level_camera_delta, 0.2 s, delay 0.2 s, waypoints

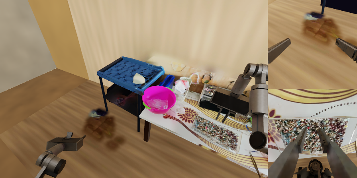R 468 565 455, 1 100 -1, 76 -1 -65, 25. L -381 747 472, 1 66 75, 100 2 -3, 92. Base. Camera 641, -1 61 79, 100 1 0

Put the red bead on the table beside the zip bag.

R489530503499499501499 L500500500 B500500500
